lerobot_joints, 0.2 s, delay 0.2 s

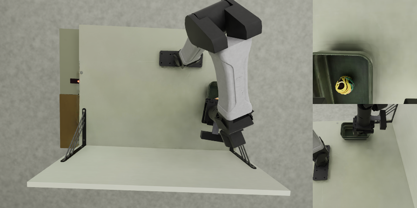R joints 25 86 58 -59 -6 31, 181 132 78, 0 13 -99, -9 -99 -13, 32. Camera 154 -112 717, 8 1 -100, -4 100 1
{"j1.pos": 25.5, "j2.pos": 85.8, "j3.pos": 57.9, "j4.pos": -59.1, "j5.pos": -6.5, "j6.pos": 30.8, "grip.pos": 43}

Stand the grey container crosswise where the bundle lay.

{"j1.pos": 21.4, "j2.pos": 82.7, "j3.pos": 56.0, "j4.pos": -59.5, "j5.pos": -9.6, "j6.pos": 25.3, "grip.pos": 43}
